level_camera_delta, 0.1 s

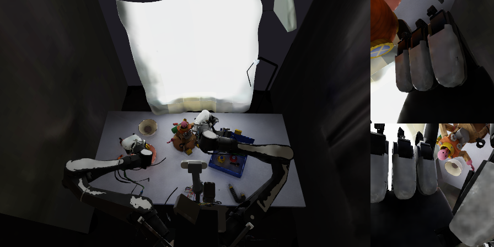R 118 897 511, 20 98 -2, 25 -7 -96, 65, tips 31 119 77, 34 29 83, 22 77 10, 38 76 -3, 52 74 -17. L -259 1065 491, 37 87 32, -70 3 71, 69, tips 30 -115 77, 31 -21 80, 21 -71 12, 36 -70 -1, 51 -70 -13. Camera 1200, -1 85 53, 100 2 0

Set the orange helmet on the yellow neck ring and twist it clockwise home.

R500500500500500500506t500499500i500500500 L521463517503510497456t500500500
